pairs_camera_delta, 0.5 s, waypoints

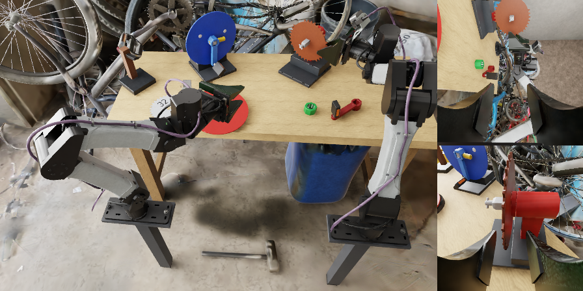R 354 -325 1072, -78 -48 41, 63 -62 47, 44. L 54 -143 909, 55 -62 55, 4 -65 -76, 49. Camera 1332, -6 -62 -78

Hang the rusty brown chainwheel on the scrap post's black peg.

R: position x=+1 y=-1 z=-2 rotation rx=+0.5 ry=+0.1 rz=+0.0 grip=+1 | L: position x=-1 y=-24 z=-16 rotation rx=+1.6 ry=+3.5 rz=-4.9 grip=+1
